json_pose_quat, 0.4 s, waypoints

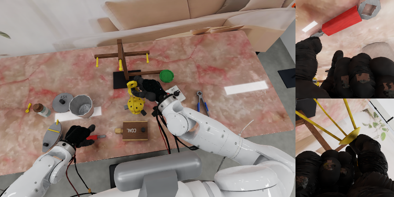R 424 -26 265, 22 96 -17, -97 22 -3, 15, tips 16 -130 196, 11 -161 194, 8 -122 130, 21 -121 123, 31 -118 111. L 307 213 55, -3 -50 -87, 100 -4 -1, 36, tips -12 118 190, -12 170 193, -1 122 125, 9 123 120, 18 125 100. Camera 78 -32 914, 40 -7 -91, -17 -99 0
{"right": {"position": [0.424, -0.026, 0.265], "rotation": [0.511, -0.485, 0.592, 0.393], "gripper": 0.015, "thumb": [0.016, -0.130, 0.196], "index": [0.011, -0.161, 0.194], "middle": [0.008, -0.122, 0.130], "ring": [0.021, -0.121, 0.123], "little": [0.031, -0.118, 0.111]}, "left": {"position": [0.307, 0.213, 0.055], "rotation": [0.175, 0.696, 0.670, -0.190], "gripper": 0.036, "thumb": [-0.012, 0.118, 0.190], "index": [-0.012, 0.170, 0.193], "middle": [-0.001, 0.122, 0.125], "ring": [0.009, 0.123, 0.120], "little": [0.018, 0.125, 0.100]}}

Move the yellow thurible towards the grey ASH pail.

{"right": {"position": [0.418, -0.006, 0.236], "rotation": [0.508, -0.490, 0.587, 0.396], "gripper": 0.000, "thumb": [0.016, -0.131, 0.196]}, "left": {"position": [0.307, 0.213, 0.056], "rotation": [0.176, 0.696, 0.670, -0.190], "gripper": 0.035, "index": [-0.011, 0.169, 0.193]}}
